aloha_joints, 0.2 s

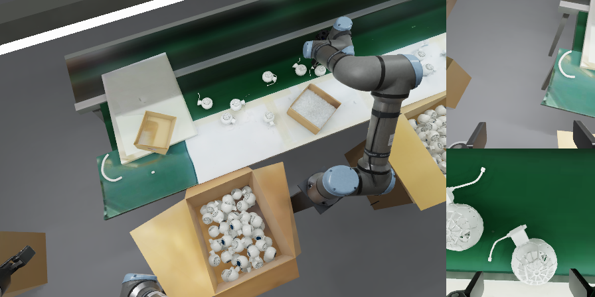R joints -122 -137 -83 -50 90 -22, 536 -958 60, -1 0 -100, -17 -99 1, 88. L joints -44 -53 -110 -86 70 41, 372 537 544, 49 0 -87, 2 -100 1, 87. Camera 81 22 1379, 26 -18 -95, -57 -82 0
[-0.761, -0.919, -1.928, -1.495, 1.216, 0.708, 1.00, -2.121, -2.387, -1.453, -0.877, 1.567, -0.380, 1.00]

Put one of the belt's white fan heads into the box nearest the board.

[-0.761, -0.919, -1.928, -1.495, 1.216, 0.708, 1.00, -2.126, -2.396, -1.449, -0.873, 1.568, -0.383, 1.00]
